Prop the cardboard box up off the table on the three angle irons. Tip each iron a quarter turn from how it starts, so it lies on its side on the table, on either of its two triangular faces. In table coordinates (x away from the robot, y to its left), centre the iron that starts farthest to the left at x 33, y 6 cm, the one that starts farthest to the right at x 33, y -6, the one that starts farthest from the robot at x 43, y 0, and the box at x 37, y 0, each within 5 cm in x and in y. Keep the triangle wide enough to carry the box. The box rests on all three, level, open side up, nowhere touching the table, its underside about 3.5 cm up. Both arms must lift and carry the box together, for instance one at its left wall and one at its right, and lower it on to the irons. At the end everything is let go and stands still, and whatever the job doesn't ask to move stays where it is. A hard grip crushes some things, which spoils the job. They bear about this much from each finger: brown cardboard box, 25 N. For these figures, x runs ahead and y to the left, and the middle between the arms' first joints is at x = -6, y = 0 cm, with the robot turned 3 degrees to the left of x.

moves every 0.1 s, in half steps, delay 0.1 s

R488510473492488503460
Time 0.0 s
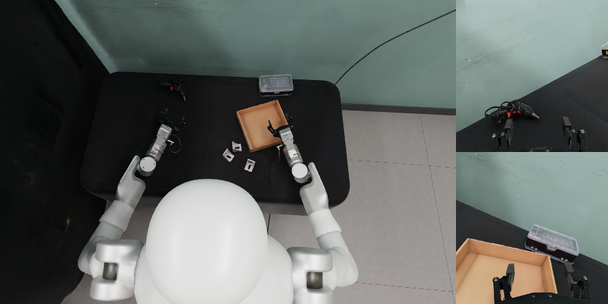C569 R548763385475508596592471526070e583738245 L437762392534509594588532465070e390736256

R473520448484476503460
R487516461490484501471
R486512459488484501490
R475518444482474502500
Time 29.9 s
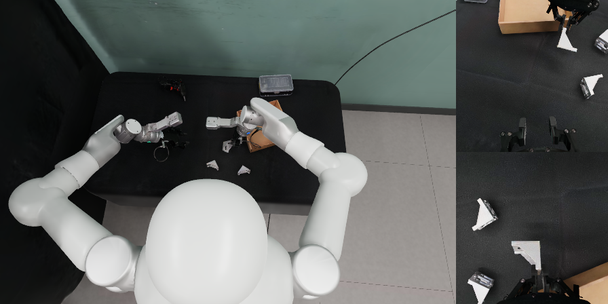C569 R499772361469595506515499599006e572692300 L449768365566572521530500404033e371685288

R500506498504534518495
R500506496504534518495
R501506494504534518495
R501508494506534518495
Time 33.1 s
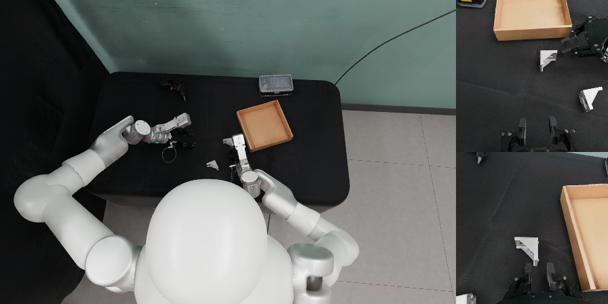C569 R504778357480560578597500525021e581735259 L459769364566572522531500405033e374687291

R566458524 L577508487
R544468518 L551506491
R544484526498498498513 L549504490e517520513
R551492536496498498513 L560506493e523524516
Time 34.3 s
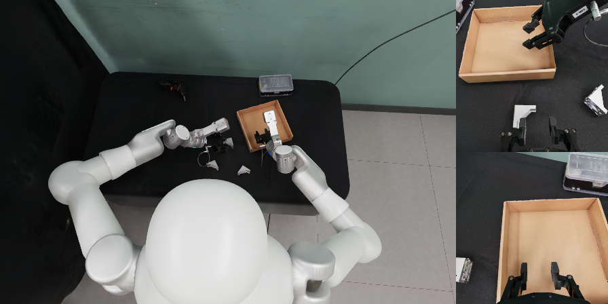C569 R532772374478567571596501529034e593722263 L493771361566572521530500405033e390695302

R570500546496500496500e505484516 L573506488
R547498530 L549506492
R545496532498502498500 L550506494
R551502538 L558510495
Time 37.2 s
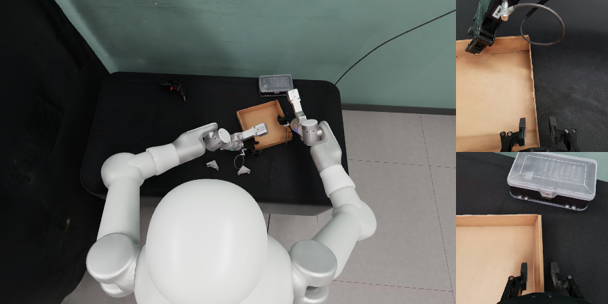C569 R558780399480572567596499529034e588716278 L528781360567572519527500404033e420705309

R495514512 L514520503
R497510510 L510514501
R497512512 L508514503
R497508506500500500494 L508510499502502500494
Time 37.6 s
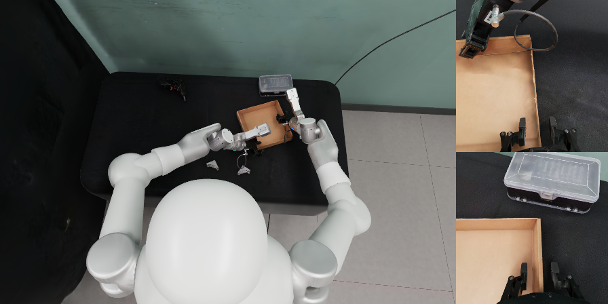C569 R558783401480572567596499529034e585716281 L531784361567572519527500404033e423706309

R498502502500500500494 L502506500502502500494
R500500500500500500488 L498504500500502500488
R500500500500500500488 L498502500500500502488
R500500500500500500488 L500502500500500502488
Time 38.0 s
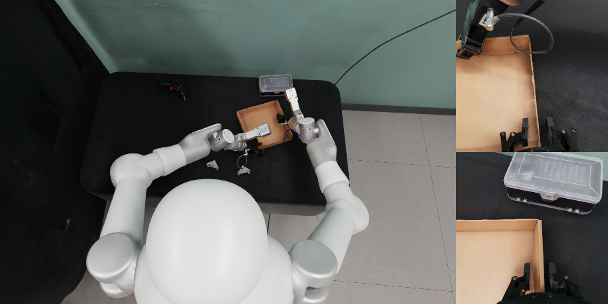C569 R557784401480572567596499529020e584716282 L531785361566572519526501404020e424706309

R500500500500500500489 L502500498500502500489
R500500500500500500491 L500500500500500500491
R500500500500500500495 L498500502502500500493
hold
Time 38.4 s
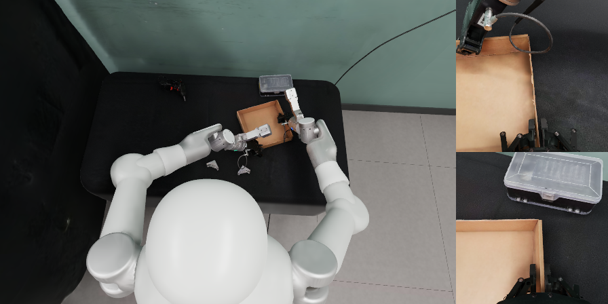C569 R557784402480572567596499530010e584716282 L531785361567572518526501403005e425706309

hold
hold
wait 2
R500482500 L500482500
R500464500 L500464500
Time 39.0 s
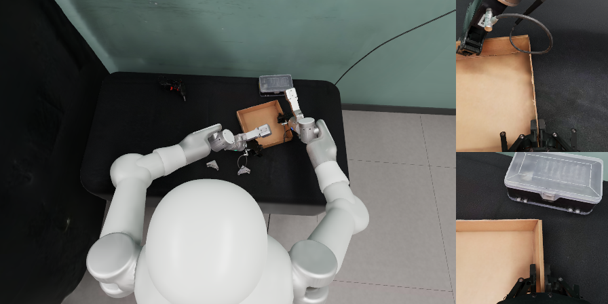C569 R557783401480572566595499530010e584716282 L531784361566573518525501403003e424706309

R504468504 L502470502
R504486504 L504486504
R504498500 L504496500
R504498500 L502496500
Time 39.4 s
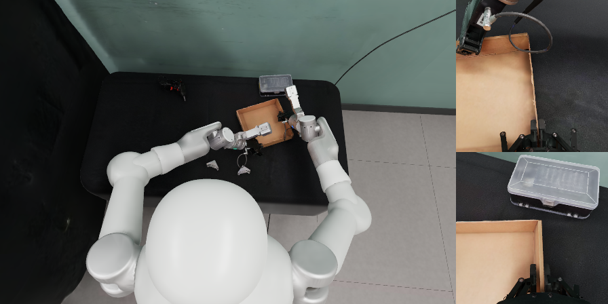C569 R557779401480572567595499530009e585715281 L531781361567572518525501403003e423704310

R504498500 L502496500
R504498500 L504496500
R504498500 L502498500
L502498500
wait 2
R498470496 L498468496500500502500
R495440492502502504500 L493438495500500504500
R478442480505504506500 L474442482502504504500
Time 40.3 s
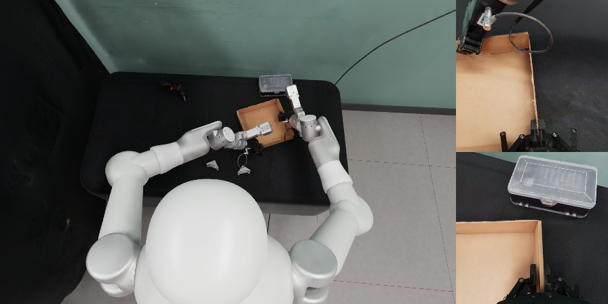C569 R557774400480571567596500529009e587715279 L530775360565573518526501403003e419702310

R464466459502506504500 L455466464504506504500
R460486455502504504500 L452484462502506504500
R460494453502504504500 L452492460500506502500
R457498448500504504500 L448498454500506502500
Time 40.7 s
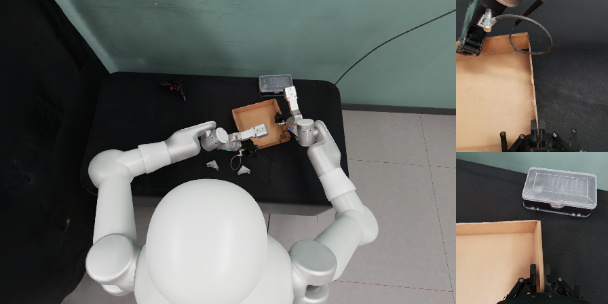C569 R550769392481570569597502524009e591718273 L522769353565574517522504402003e409698310

R455502448500504504500 L446502455500506504500
R455502448502506502500 L446502457500508504500
R453500446502506502500 L442502455500508502500
R453502448500504502500 L446502457500506500500e443500471
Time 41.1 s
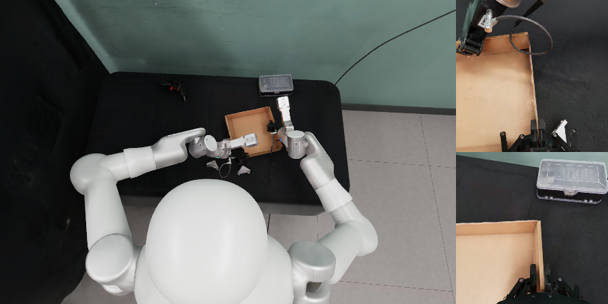C569 R541769381484569571598503519009e591723266 L511769343564575514516504401003e398697306

R453502448500504502500 L446504457500506500500e445502469
R449502446500506502500 L444504455500506500500
R451502448500506502500e478534474 L446504457500506502500
R449502448498504502500e476534474 L446506457498506502500
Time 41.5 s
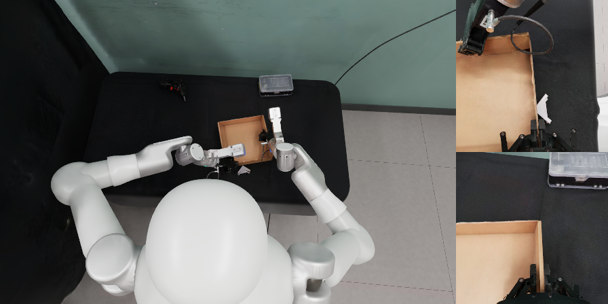C569 R533769371487569572599503515009e589728260 L501769334565575511512505401003e386695299

R449504446498506502500 L444506455500508500500
R449504450 L444506457500506500500
R447508448500504502500 L446512457498504500500
R449514446500506502500 L444516455500506502500
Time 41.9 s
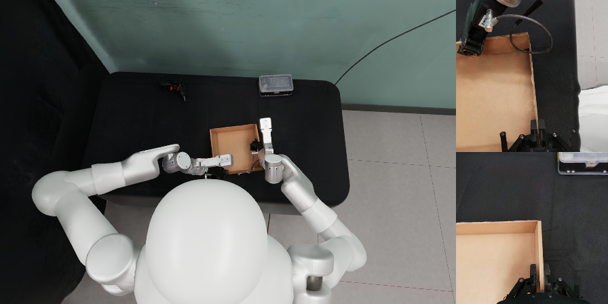C569 R524769361491569572599503510009e585733256 L490770326566575508507505400003e378693293

R463512465 L463514469
R476516480 L480518482
R481518486 L485522487
R483522485 L487524487
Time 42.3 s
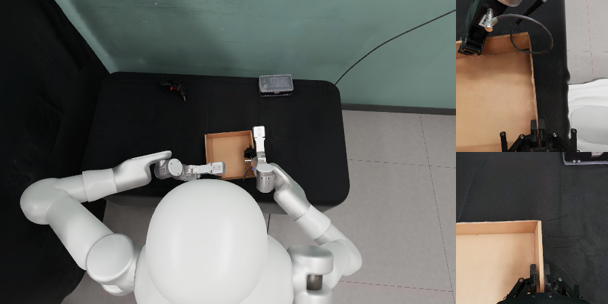C569 R520773355492569572600503508009e582736253 L485773321565575507505505400003e374692289

R487518493 L492520495
R492510497500500500521 L496512498498500500527
R494504499500500500521 L496508500498500500527
R494502499500498502515 L498504500500500500519
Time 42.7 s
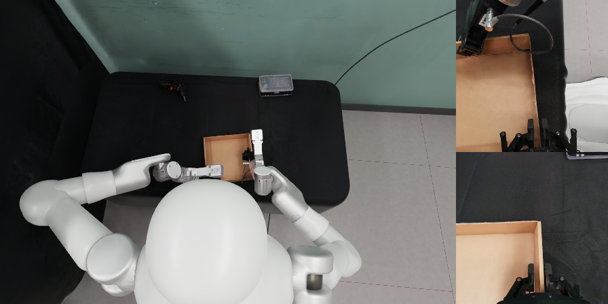C569 R519775354492569572600503508027e582737252 L484775320565575507505505400025e373693288

R494502499 L498504500500500500505
R498502498 L498504498
R496502498 L498504498
hold
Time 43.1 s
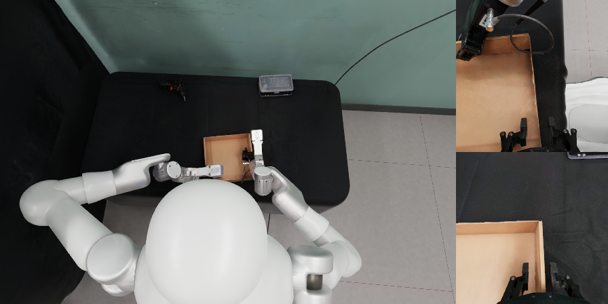C569 R518775354491569572600504509030e582737252 L484775320565575507505505400030e373692287

R502470500 L494472503
R506440499 L490440503
R522416504 L479418508
R534414501 L469416509e466472461
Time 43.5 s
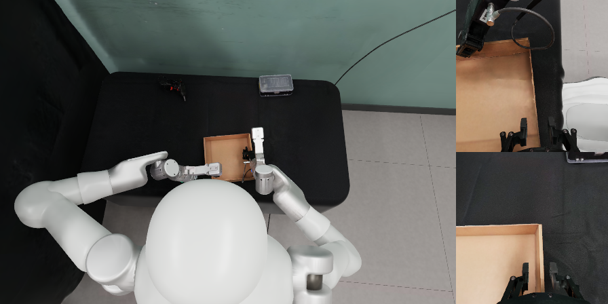C569 R520766353490570571599504509030e583736253 L482766319565576505504504400030e370689284

R546424502 L457426512e466476453
R548436502e524484494 L453438512
R532464501e512492495 L471466509
R512488501 L493486507
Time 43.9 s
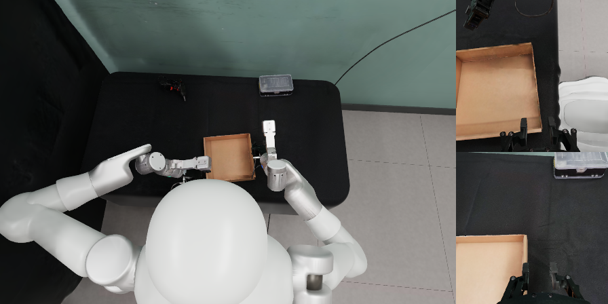C569 R528754353491568572600504509030e587733252 L474755321565575506505504400030e365685278

L500496500
hold
hold
hold
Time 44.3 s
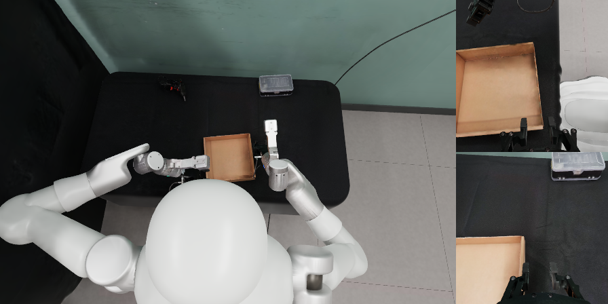C569 R528754353491569572600504509030e587733252 L474755321565576506505504400030e364684277

hold
hold
hold
hold
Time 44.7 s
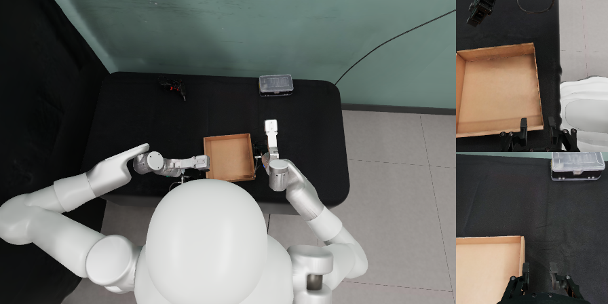C569 R528754353491569572600504509030e587733252 L474754321565575507505505400030e364684277

hold
hold
hold
hold
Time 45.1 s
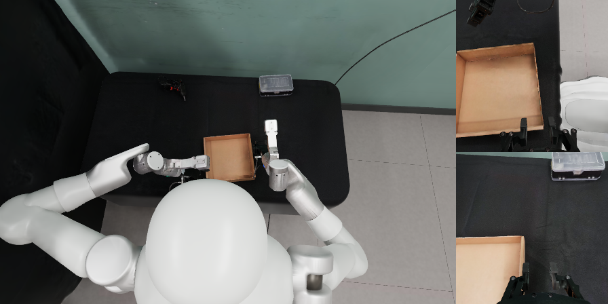C569 R528754353491569572600504509030e587733252 L474754321565575507505505400030e364684277

done
